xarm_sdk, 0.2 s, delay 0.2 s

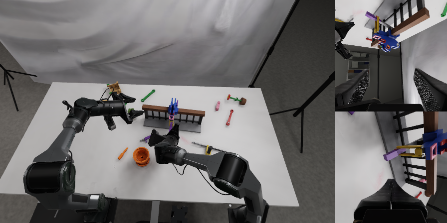R 320 5 107, 69 -18 -70, 64 -29 71, 0. L 367 176 270, 49 -71 -52, 83 56 1, 74. Camera -98 10 910, 57 4 -82, 6 -100 0
right.set_servo_cartesian([319.6, 5.3, 106.8, 134.8, -5.0, 70.4])
right.set_gripper_position(0)
left.set_servo_cartesian([366.8, 176.0, 269.9, 178.9, 59.0, 123.3])
left.set_gripper_position(628)

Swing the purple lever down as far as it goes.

right.set_servo_cartesian([323.4, 8.4, 121.9, 130.8, 21.3, 96.2])
left.set_servo_cartesian([366.7, 175.8, 270.0, 178.9, 59.0, 123.2])
left.set_gripper_position(630)
